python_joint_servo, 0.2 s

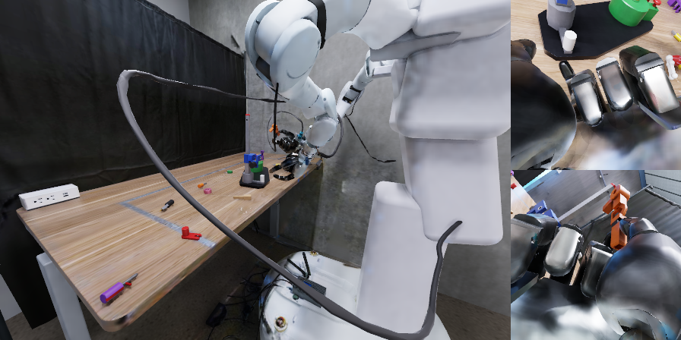R joints 23 -70 -141 -105 124 29 46, 456 -130 231, 11 78 62, -48 -51 72, 11, tips -18 -151 240, -19 -172 241, -5 -143 145, 21 -138 143, 37 -147 131. L joints -7 66 116 -153 124 -46 -45, 351 120 85, 95 19 -26, 1 -83 -56, 33, tips -44 145 231, -43 188 229, -20 155 132, 0 156 130, 15 166 116. Camera 20 779 294, 52 -82 -26, -84 -54 0
right.servo_j([0.397, -1.230, -2.469, -1.839, 2.170, 0.512, 0.802])
right.gripper.move(0.011)
right.move_thumb(-0.018, -0.151, 0.240)
right.move_index(-0.019, -0.172, 0.241)
right.move_middle(-0.005, -0.143, 0.145)
right.move_ring(0.021, -0.138, 0.143)
right.move_little(0.037, -0.147, 0.131)
left.servo_j([-0.126, 1.155, 2.029, -2.664, 2.160, -0.799, -0.792])
left.gripper.move(0.033)
left.move_thumb(-0.044, 0.145, 0.231)
left.move_index(-0.043, 0.188, 0.229)
left.move_middle(-0.020, 0.155, 0.132)
left.move_ring(0.000, 0.156, 0.130)
left.move_little(0.015, 0.166, 0.116)

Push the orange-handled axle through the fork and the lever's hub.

right.gripper.move(0.000)
right.move_middle(-0.005, -0.142, 0.145)
left.servo_j([-0.178, 1.306, 2.004, -2.681, 2.094, -0.692, -0.635])
left.gripper.move(0.036)
left.move_thumb(-0.043, 0.145, 0.231)
